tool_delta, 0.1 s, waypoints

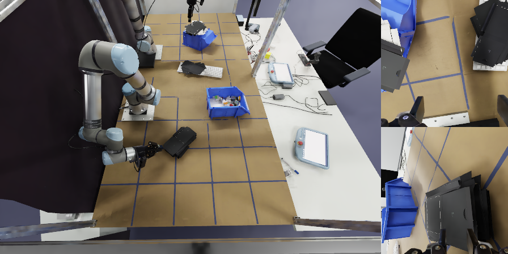R -204 913 362, 79 49 36, -35 85 -39, 28. L -8 649 1391, -9 100 3, -16 2 -99, 87. Camera 1018, -1 87 49, 100 1 0

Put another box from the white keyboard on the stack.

R506484481500500500501
